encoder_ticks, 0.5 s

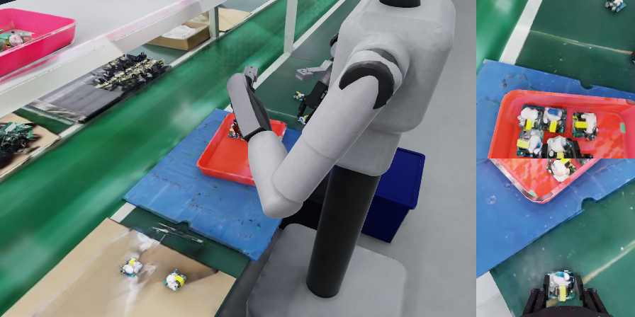R joints 33 100 -87 -123 44 9 13, 231 -278 20, 28 41 -87, 83 -55 0, 36. L joints -21 13 47 -101 27 64 -62, 362 -73 35, 14 -47 -87, -96 -29 0, 36. Camera -49 784 715, 36 -68 -64, -89 -46 0
2429,3187,1056,646,2553,2151,2201,36,1808,2194,2581,899,2352,2773,1347,36

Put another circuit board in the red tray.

2457,3240,1093,609,2571,2155,2260,26,1768,2207,2601,934,2334,2703,1306,49
